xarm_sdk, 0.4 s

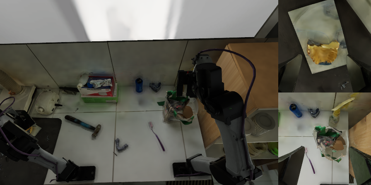R 282 -250 411, 82 1 -57, 1 -100 0, 87. L 247 635 33, 29 23 -93, 66 -75 2, 87. Camera -91 -28 991, 51 -1 -86, -4 -100 0
right.set_servo_cartesian([281.8, -249.6, 411.3, -179.9, -55.4, 0.4])
right.set_gripper_position(850)
left.set_servo_cartesian([247.1, 635.4, 32.9, 178.7, -22.1, 41.8])
left.set_gripper_position(850)

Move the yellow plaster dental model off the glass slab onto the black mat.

left.set_servo_cartesian([255.3, 645.5, 30.3, 179.3, -23.9, 41.0])
